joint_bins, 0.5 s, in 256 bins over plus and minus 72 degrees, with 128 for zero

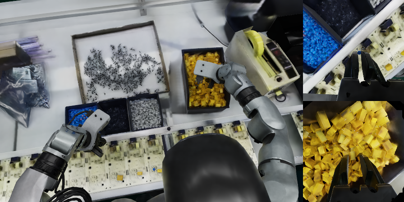R joints -75 -36 54 50 7 25 47, 418 -179 83, 43 14 -89, 84 -42 33, 21. L joints -48 88 -42 -14 -65 63 -31, 222 217 104, 9 -31 -95, -66 -73 18, 7. Camera 64 81 798, 37 -5 -93, -13 -99 0

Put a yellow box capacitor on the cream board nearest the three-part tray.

128 128 128 127 128 129 127 0 169 145 145 78 80 107 194 6
